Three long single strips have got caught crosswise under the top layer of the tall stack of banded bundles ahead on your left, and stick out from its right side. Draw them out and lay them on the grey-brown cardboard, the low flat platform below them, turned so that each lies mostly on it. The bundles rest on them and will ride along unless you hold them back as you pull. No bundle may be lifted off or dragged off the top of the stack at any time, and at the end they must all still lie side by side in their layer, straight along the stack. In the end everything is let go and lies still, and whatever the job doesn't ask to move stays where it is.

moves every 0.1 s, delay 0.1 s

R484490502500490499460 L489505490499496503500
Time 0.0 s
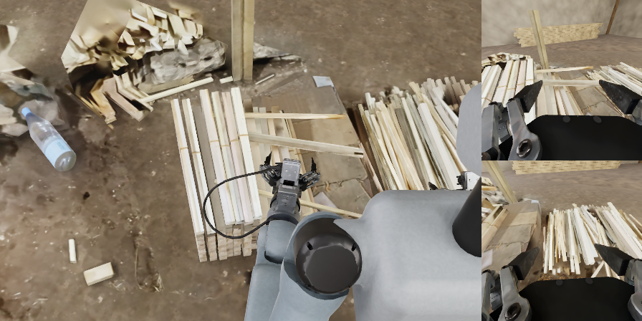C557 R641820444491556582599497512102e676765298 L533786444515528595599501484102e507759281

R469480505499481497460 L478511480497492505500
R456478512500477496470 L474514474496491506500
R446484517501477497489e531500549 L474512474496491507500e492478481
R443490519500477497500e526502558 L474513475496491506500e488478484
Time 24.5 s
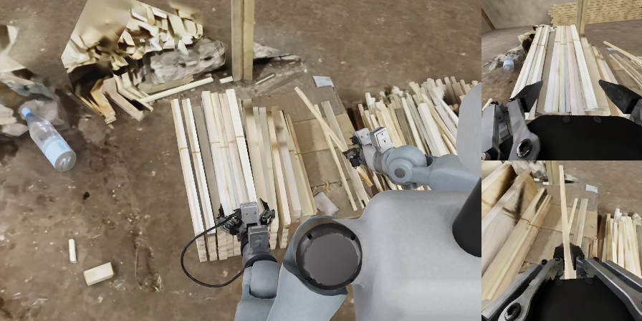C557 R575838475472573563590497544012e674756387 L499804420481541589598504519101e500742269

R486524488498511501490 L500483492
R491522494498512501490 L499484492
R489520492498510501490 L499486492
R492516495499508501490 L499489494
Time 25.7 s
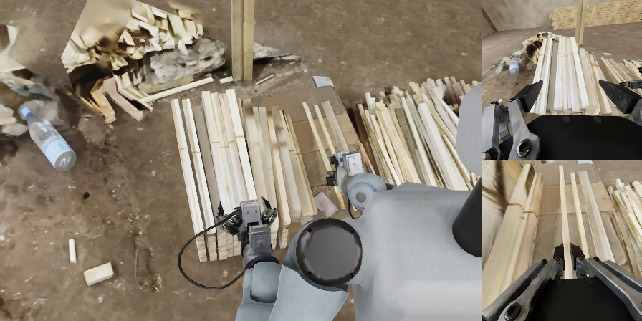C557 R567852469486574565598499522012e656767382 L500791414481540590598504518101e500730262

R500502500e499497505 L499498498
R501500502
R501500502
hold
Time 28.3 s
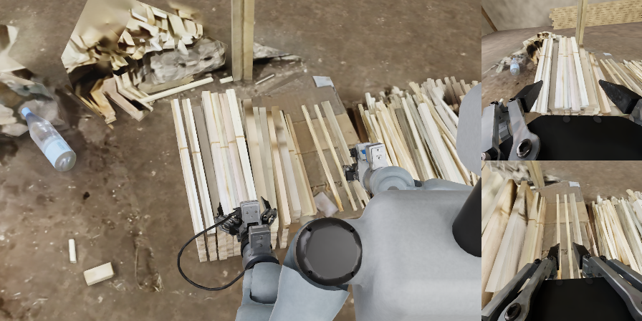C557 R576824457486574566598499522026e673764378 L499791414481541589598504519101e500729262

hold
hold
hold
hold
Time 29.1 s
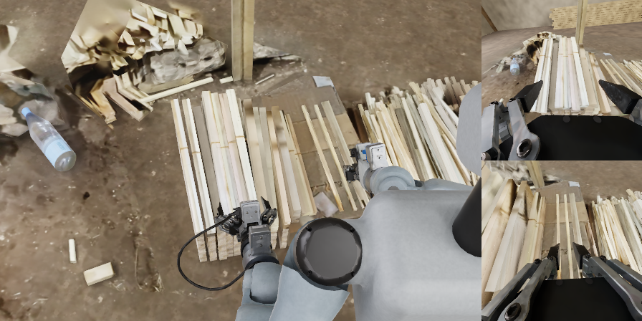C557 R576824457486574566598499522026e673764378 L499791414481541589598504519101e500729262

hold
hold
hold
hold
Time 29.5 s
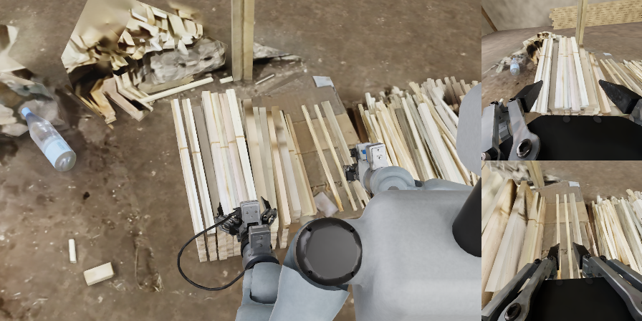C557 R576824457486574566598499522026e673764378 L499791414481541589598504519101e500729262

done
